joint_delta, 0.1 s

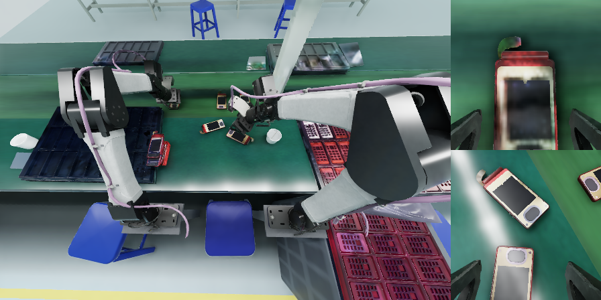R joints 19 104 60 -14 -27 -37, 372 -50 89, 30 58 -76, 90 -44 2, 70. L joints 3 136 98 -20 2 2, 570 287 25, 54 0 -84, 1 -100 1, 70. Camera 22 -20 558, 41 3 -91, 2 -100 -2

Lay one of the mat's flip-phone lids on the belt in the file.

R522570657336468409507 L500466516459500500501
